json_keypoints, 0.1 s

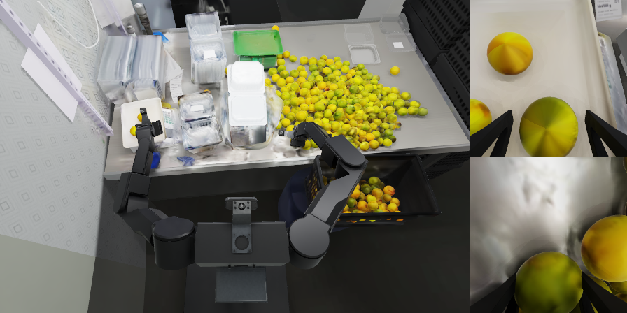R 578 -311 241, 28 -4 -96, 95 -17 28, 50. L 602 431 328, 68 14 -72, 21 -98 1, 71. Camera -123 24 1403, 46 -1 -89, 0 -100 1
{"right": {"points": [544.7, -306.7, 355.9, 544.5, -305.5, 230.9, 611.0, -317.3, 250.5]}, "left": {"points": [519.5, 413.6, 413.7, 611.3, 386.6, 328.2, 591.8, 475.3, 327.5]}}

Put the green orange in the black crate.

{"right": {"points": [544.9, -307.0, 365.4, 547.1, -306.1, 241.0, 609.3, -317.2, 259.4]}, "left": {"points": [513.7, 414.6, 423.5, 605.5, 387.0, 338.1, 586.0, 476.4, 337.2]}}
